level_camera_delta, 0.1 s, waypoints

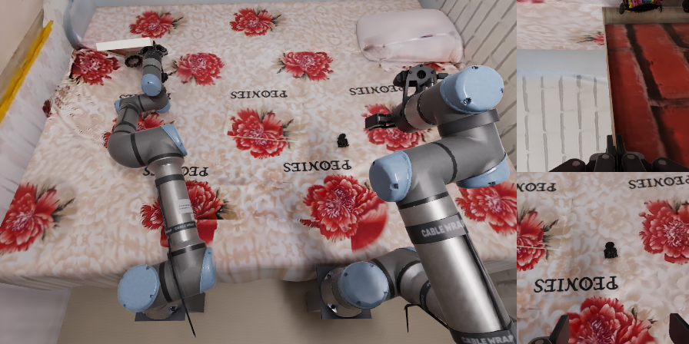R 345 582 463, 2 89 46, 100 -2 -1, 88. L -493 803 1132, -18 7 98, -98 0 -18, 4. Camera 999, -1 87 49, 100 1 0

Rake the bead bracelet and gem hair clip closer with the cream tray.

L505495465500500500496
